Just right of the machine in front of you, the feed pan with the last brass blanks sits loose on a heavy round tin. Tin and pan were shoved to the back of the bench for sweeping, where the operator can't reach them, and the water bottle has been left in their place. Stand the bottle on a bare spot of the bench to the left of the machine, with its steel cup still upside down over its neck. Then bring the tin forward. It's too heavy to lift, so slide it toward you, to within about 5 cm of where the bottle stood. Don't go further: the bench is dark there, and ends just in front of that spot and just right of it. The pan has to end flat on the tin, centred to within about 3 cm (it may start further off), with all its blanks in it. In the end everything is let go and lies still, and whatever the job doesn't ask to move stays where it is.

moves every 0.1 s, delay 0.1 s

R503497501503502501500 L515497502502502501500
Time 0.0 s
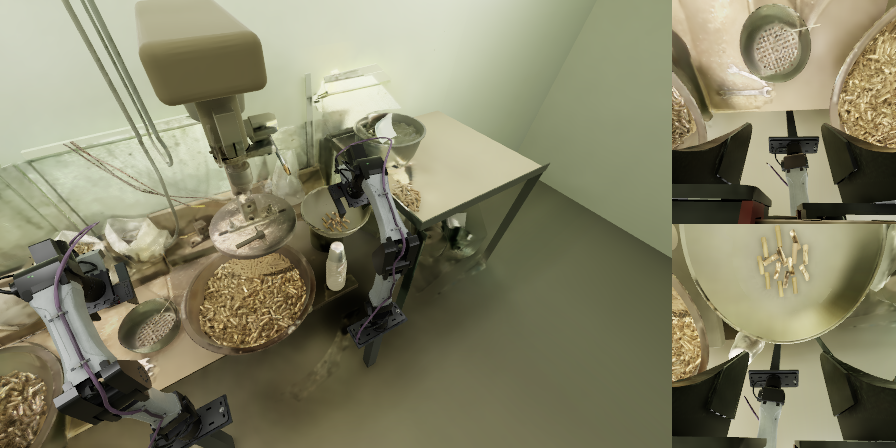C546 R510668430477587543589501545087 L349673338482592536587498549087

R506494501507504503500 L529494503503503502500
R508493501509505504500 L535493503504504503500
R510486500512506505500 L538489501506503504500
R509481501514506506500 L538488501507502504500
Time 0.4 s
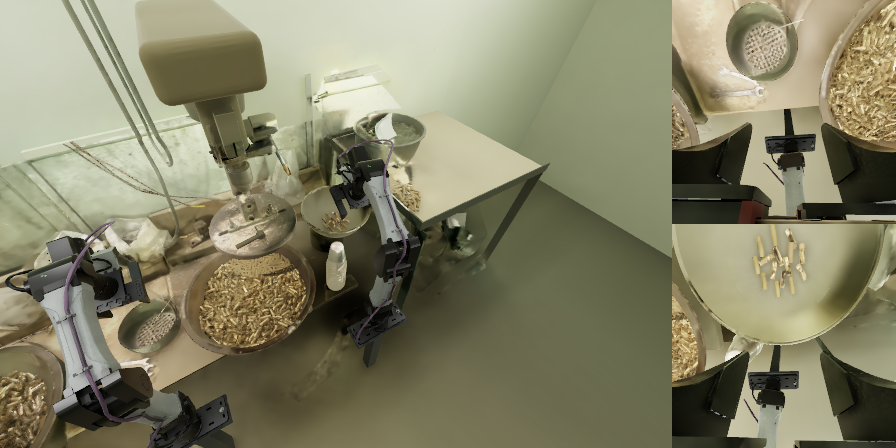C546 R511670431477586546590501543087 L358672340484591538590498543087

R509481502515507506500 L540489502507502504500
R506486502512506505500 L530492502506500503500
R506486503512506505500 L529493502507500503500
R507485503513506506500 L531493502507500504500
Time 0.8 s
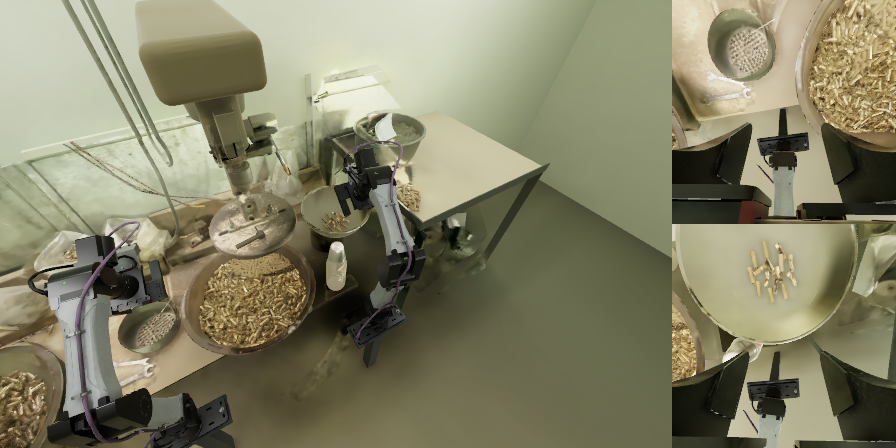C546 R514667430476580556592500539087 L371670340484588544593498536087

R510483503514507506500 L539491503508502504500
R508483502513506505500 L529491502508500503500
R506481502514505506500 L526492502509498503500
R507483502514506506500 L529493503509499503500
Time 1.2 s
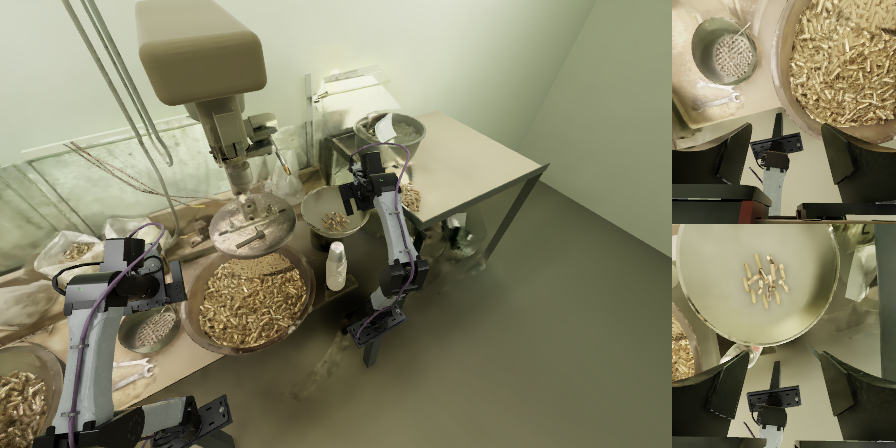C546 R517665430477574564594500534087 L383668341486585550596499529087

R509483502515506506500 L537492504510501503500
R506482502514505505500 L527492504510499502500
R505481502515505505500 L525492504510498502500
R505481502515505506500 L527492505511498503500
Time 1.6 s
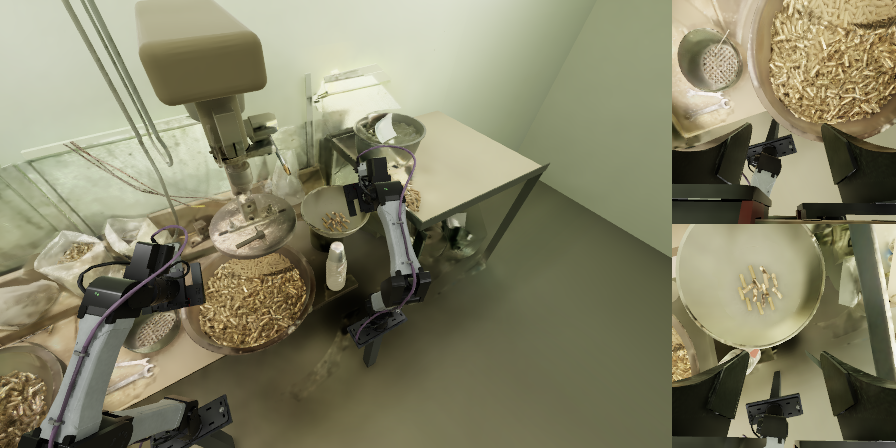C546 R520663429479566572596499529087 L396667342488582556598500521087

R508481501516506506500 L535491506512500503500
R507481502514505505500 L526493506511498502500
R506480501515505505500 L524494508511496502500
R506480501515505505500 L528496511511497503500
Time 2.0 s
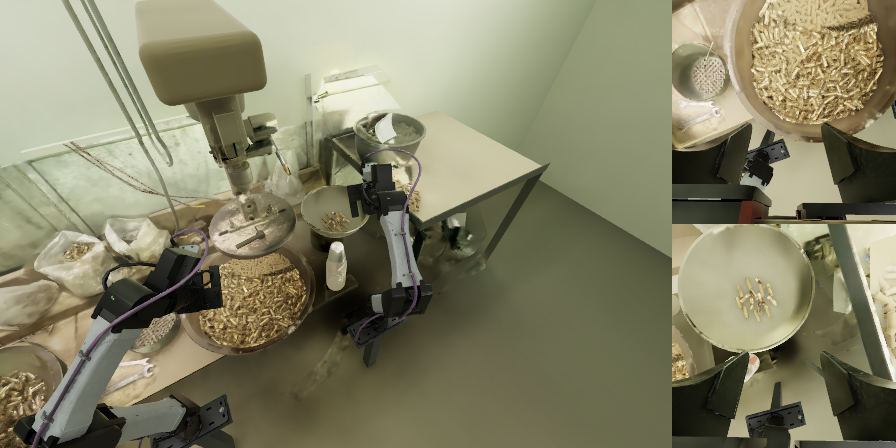C546 R522661429481558579597500524087 L408665342490577563599500515087

R508480500516506506500 L537496512511499504500
R507479500515505505500 L528497512510498503500
R506479501514504505500 L527496513511496502500
R504481501514503504500 L529494514512496502500
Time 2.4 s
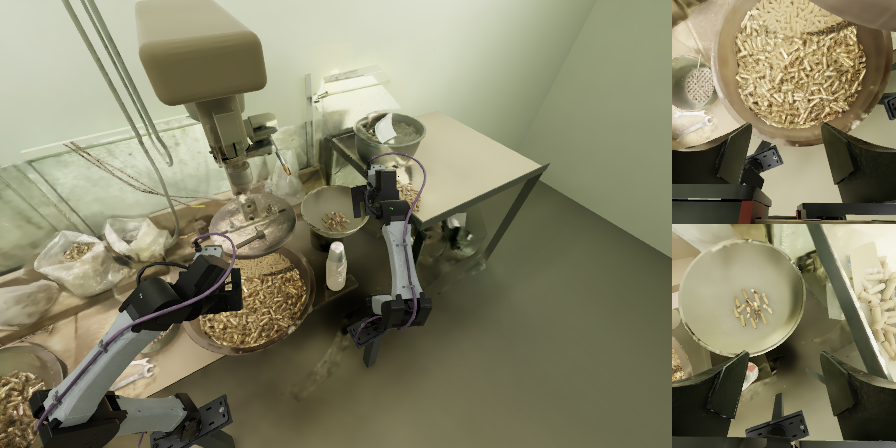C546 R525659428483550585598500519087 L419666343491573568599503510087

R504483500513503504500 L537495514513498503500
R502483500512502504500 L530495514511497502500
R501482501510501503500 L529492515512496501500
R499484502508501503500 L531490516514496500500
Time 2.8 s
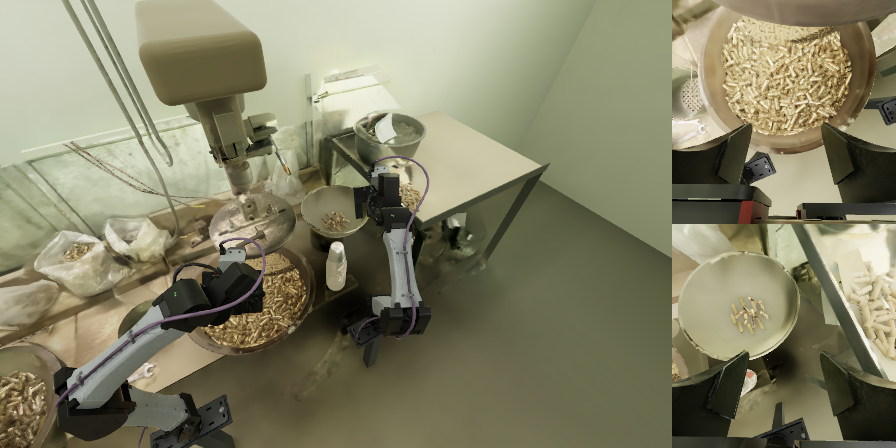C546 R527658427485543589599501516087 L431668346489568572599508507087

R498487502506500503500 L538490517514497500500
R498488501506500503500 L531491515512497500500
R498489501506500502500 L530492517512496500500
R498490501505500502500 L532492518513496500500
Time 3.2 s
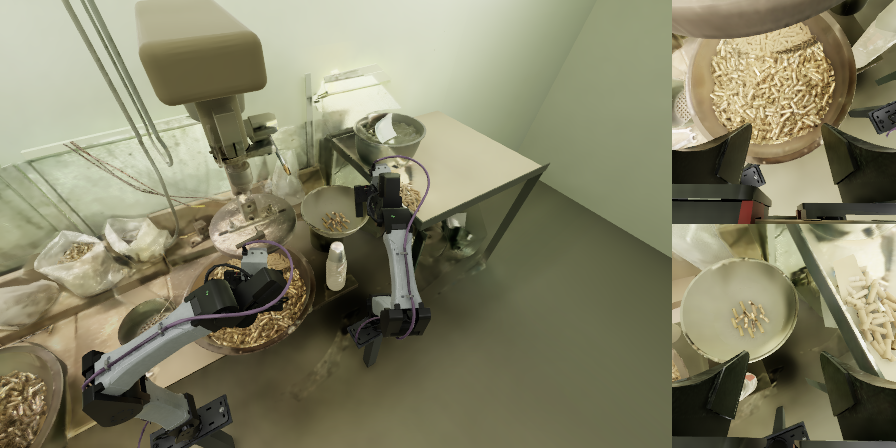C546 R527656428486541590599501515087 L442670349488562577599510507087

R499493500503500501500 L538494519514496500500
R499496500 L531495517512497500500
R499498500 L530496518511496499500
L531494520512496499500
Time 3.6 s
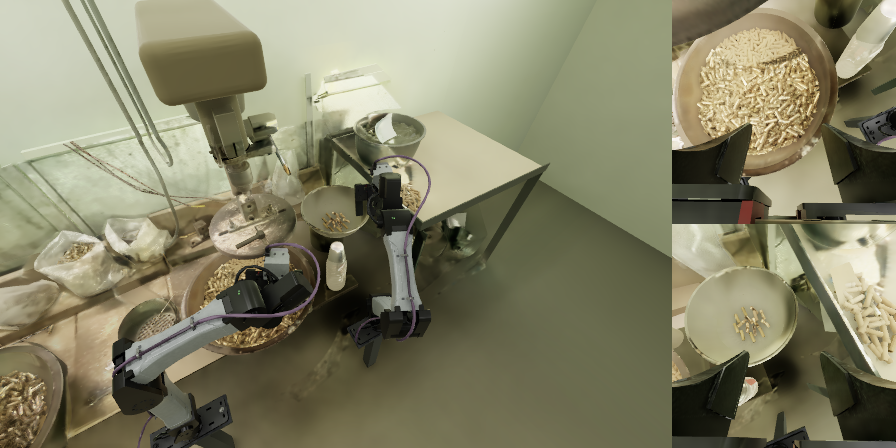C546 R527654428486538591599502515087 L453672353487557581599512508087

L537495523513496499500
L530497518511497500500
L529500520510497500500
L529499522510496499500
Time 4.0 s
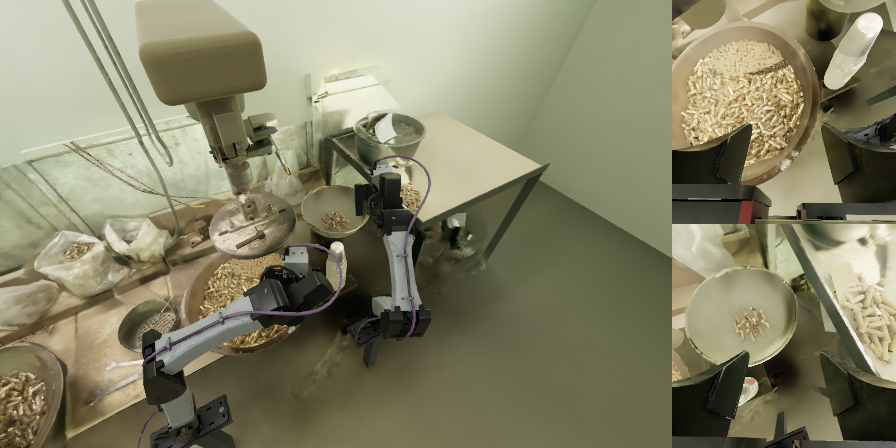C546 R527654428486538591599502515087 L463675359485551585599513509087

L535500526511496499500
L528501521510497500500
L526504521509497501500
L526504523509497500500
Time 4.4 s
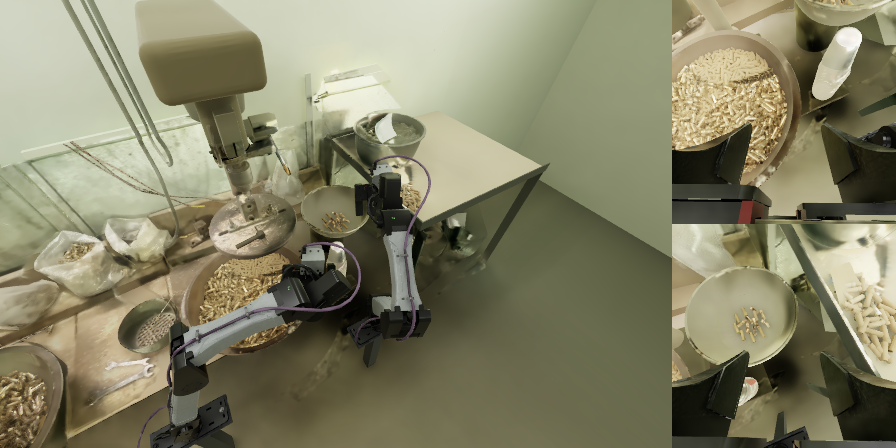C546 R527654428486538591599502515087 L473679365484547587599511512087

L531505527510497500500
L524506523509497501500
L522509524508497501500
L522510526508496500500
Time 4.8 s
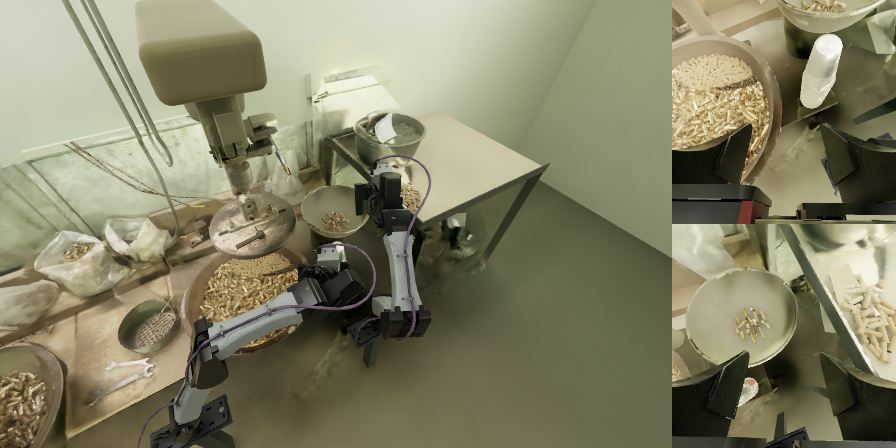C546 R527654428486537592599502515087 L482684371484543589599510513087

L525511530509495499500
L518510526508495499500
L513515527507495500500
L511516528508494499500
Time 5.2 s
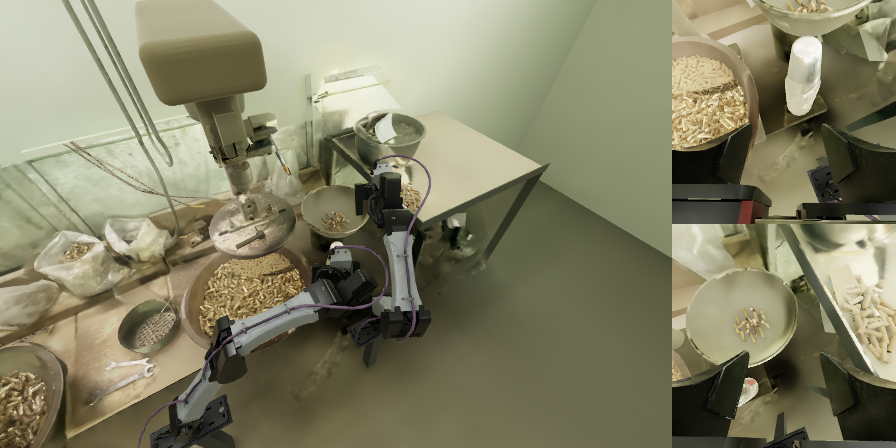C546 R527654428486537592599502515087 L491690377484539590599508514087

L512516529508494498500
L511516527507494498500
L506509519506495499500
L503505517506495499500
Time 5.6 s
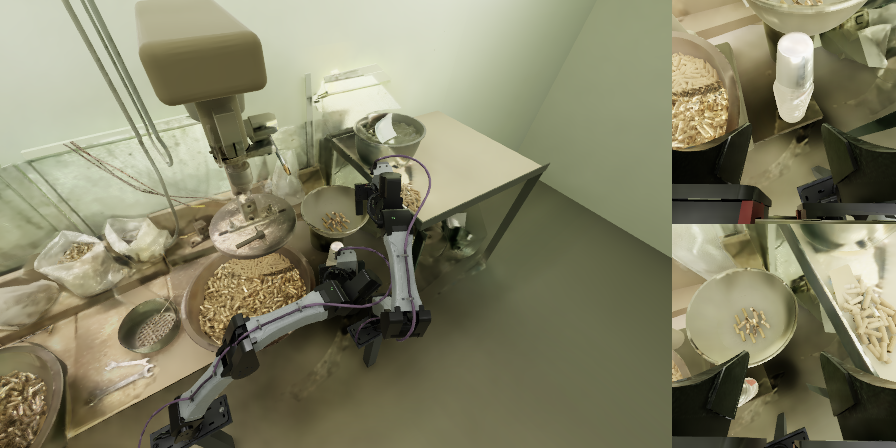C546 R527654428486537592599502515087 L496698384482537591598505517087

L501503515506495499500
L501505515506495499500
L499508515505495500500
L499508513504495501500
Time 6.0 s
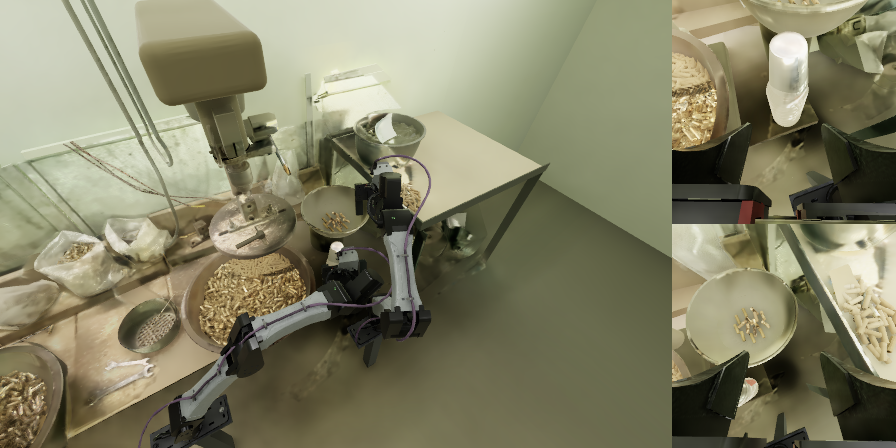C546 R527654428486537592599502515087 L497700387482535592598502519087

L498507513504496501500
L498506512504496501500
L497506511504496501500
L497508511503496502500
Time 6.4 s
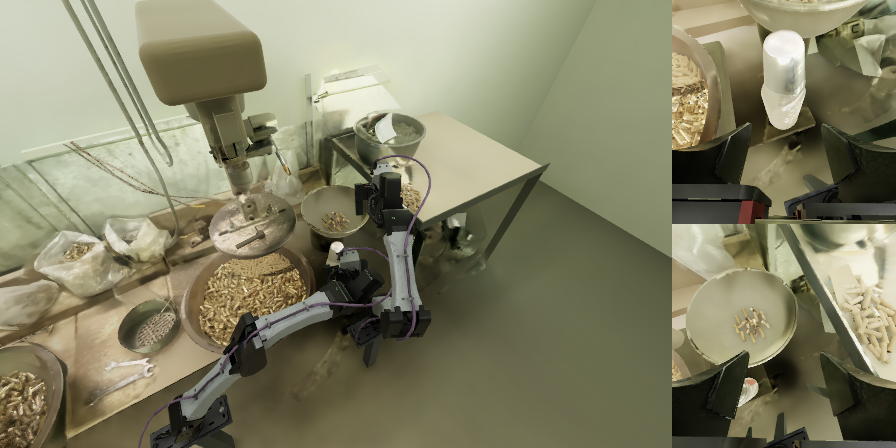C546 R527654428486537592599502515087 L499701389481534592598500520087

L496509509502496503500
L495508508502496503500
L495503507502496503500
L494499506503496502500
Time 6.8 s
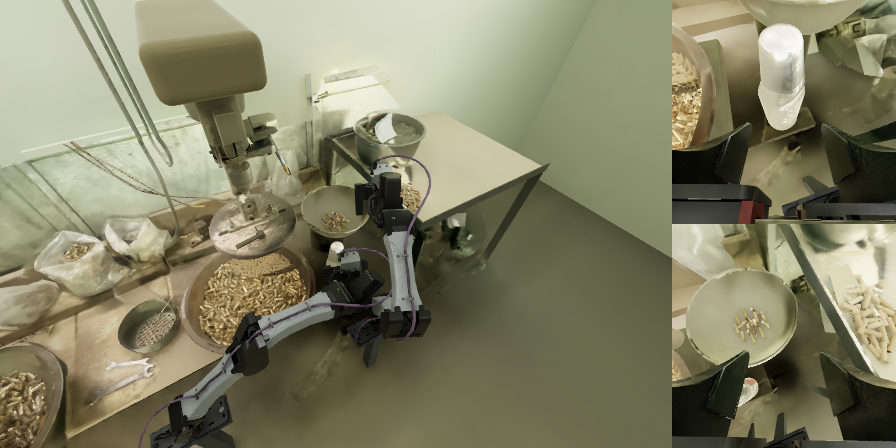C546 R527654428486537592599502515087 L499704390481534592598500520087

L494499506503496502500
L492501505502496503500
L494502505502497503500
L496502503
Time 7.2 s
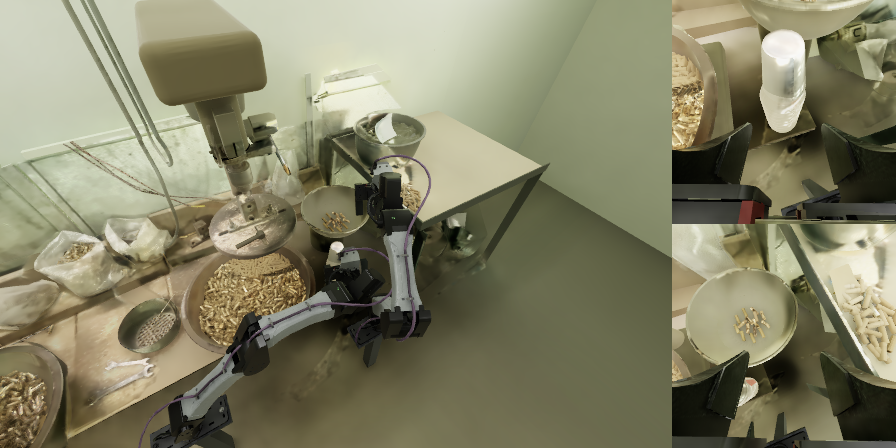C546 R527654428486537592599502515087 L499703390479532592598500522087

L498500501
hold
hold
hold
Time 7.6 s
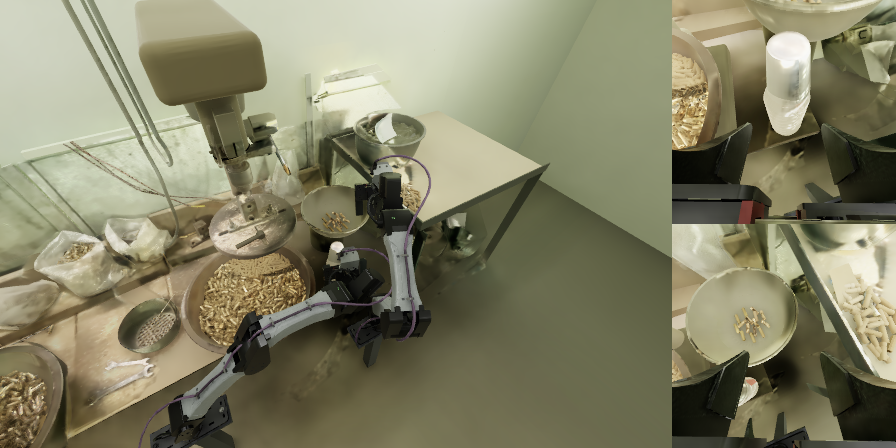C546 R527654428486537592599502515087 L497703391477531592597502524087

hold
hold
hold
hold
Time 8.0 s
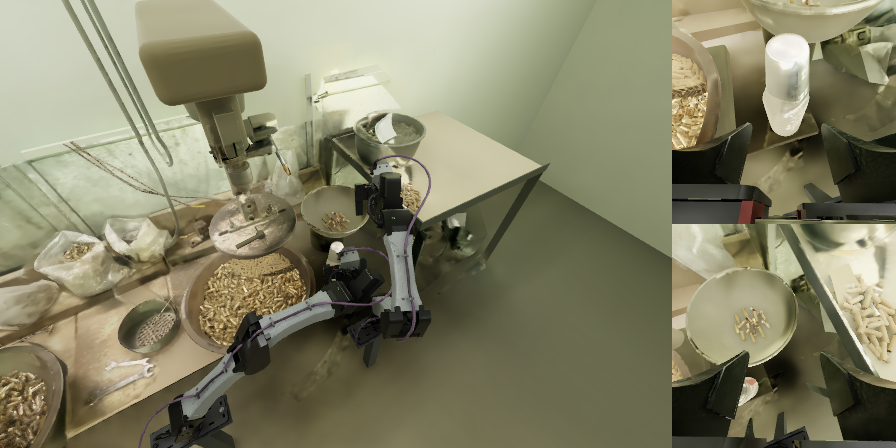C546 R527654428486537592599502515087 L498703391477530592597501524087

hold
L497511506
L495519513
L493524521
L493519526500500497500
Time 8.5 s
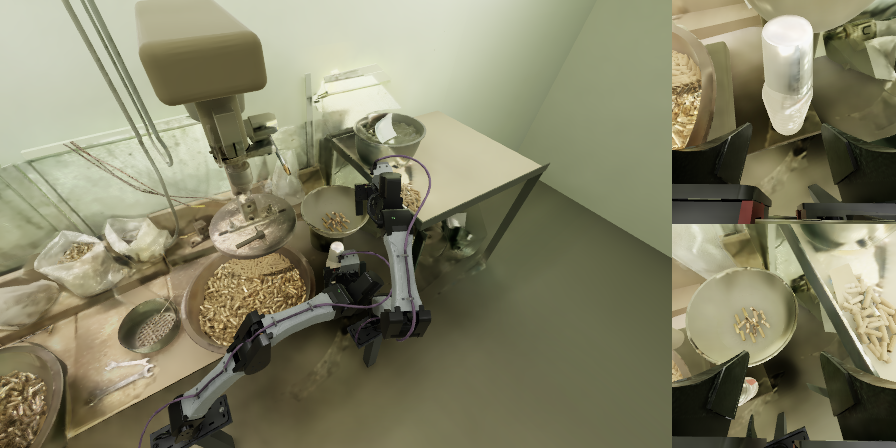C546 R527654428486537592599502515087 L496709392476531592597505524087

L498510521500501495500
L501513519500502496500
L504517517499503498500
L504521516498504499500
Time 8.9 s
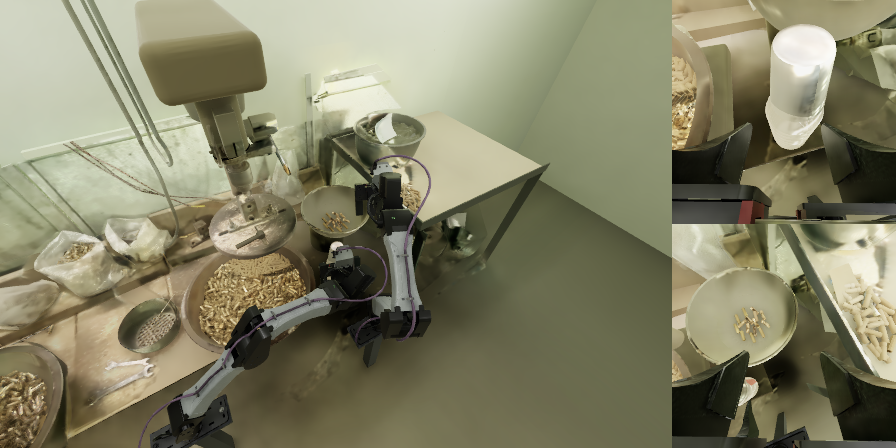C546 R527654428486537592599502515087 L493711399474529592596502527087

L503520514498504499500
L502516514498503499500
L501511513498503499500
L500510514498502499500
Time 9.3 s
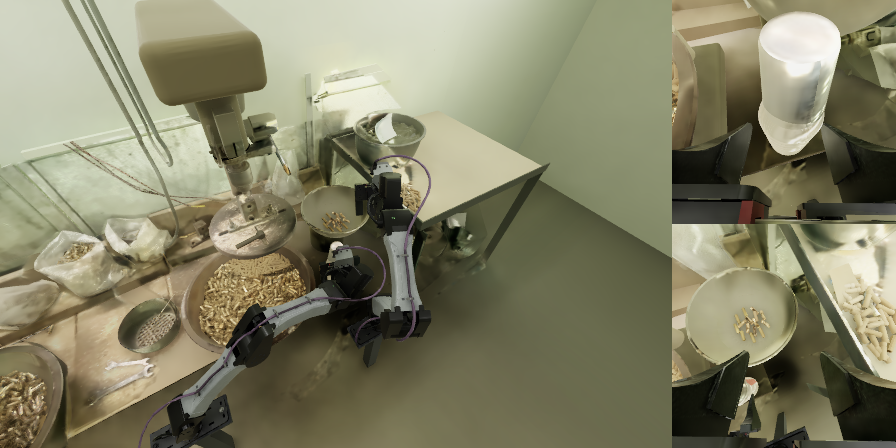C546 R527654428486537592599502515087 L493715403476529592597502525087

L499508515
L498506515
L498505515
L498503514
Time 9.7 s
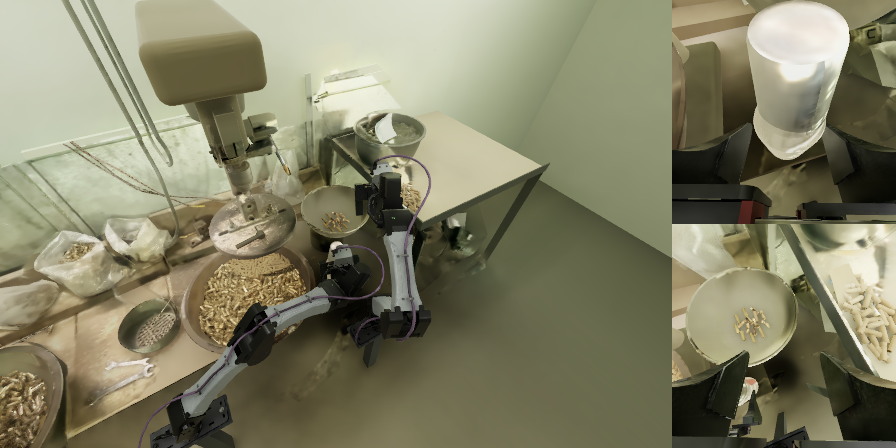C546 R527654428486537592599502515087 L493717405476530592597502524087

L499502511
L499501509
L499500508
L499500507
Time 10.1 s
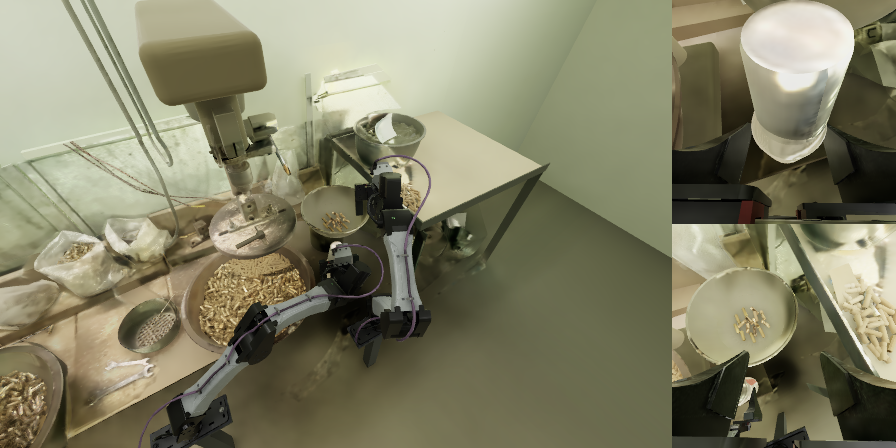C546 R527654428486537592599502515087 L493717406477531592597502524087

L499500507
L499500506
L500499504
L500500501
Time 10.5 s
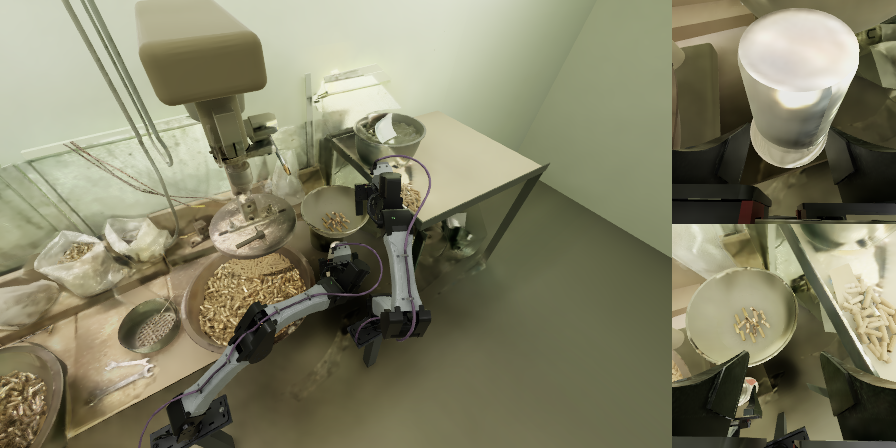C546 R527654428486537592599502515087 L493717408477531592597501524087

hold
L501500498
L501500498
L501500498
L501501498
L501500498
L501500498
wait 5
L500501499500500501460
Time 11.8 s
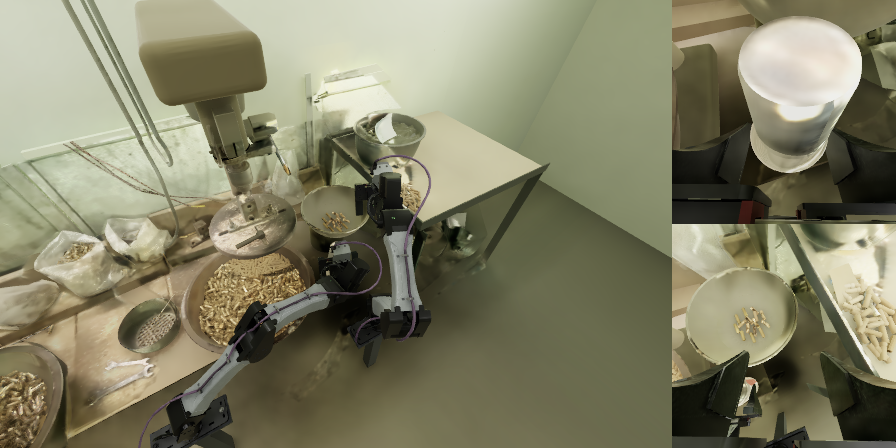C546 R527654428486537592599502515087 L492717409477531592597501524087

L500501499500500501460
L496502499500499502460
L497502499500499502460
L497502499500499502460
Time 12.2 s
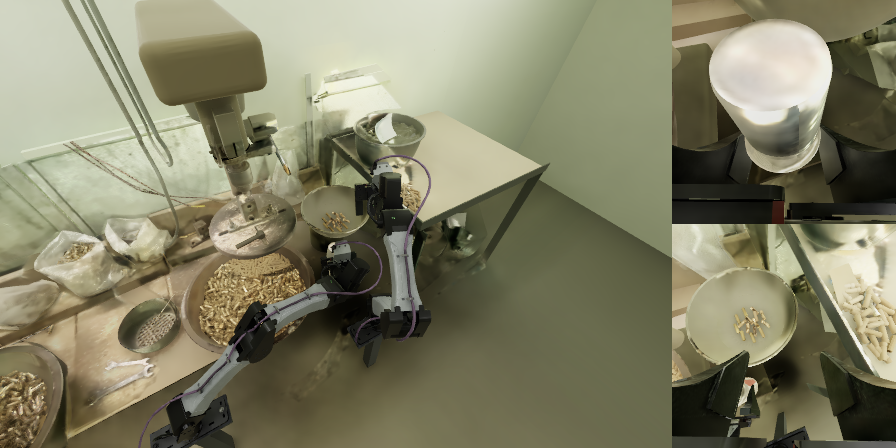C546 R527654428486537592599502515087 L493717409479531592597500523072

L497502499
L496502500
L497502500
L497502499
L497497499
L497492499
L497483500
L497474500
L497463500
L499452501
